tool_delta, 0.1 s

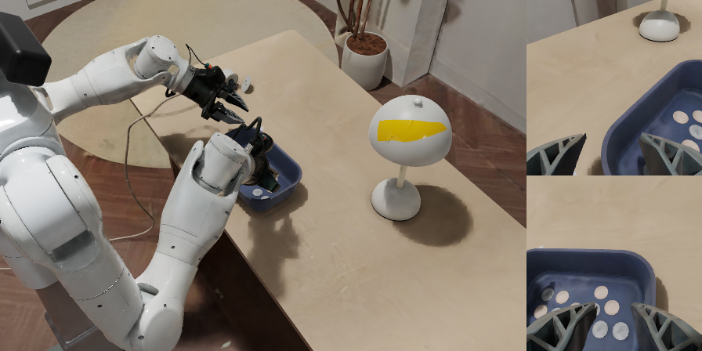R 10 959 895, 38 70 61, 72 19 -67, 34. L -57 981 1100, 80 59 -12, -16 1 -99, 41. Camera 1086, 0 74 67, 100 0 0

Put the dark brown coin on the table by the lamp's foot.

R484473505491471486499 L507493508491492505499
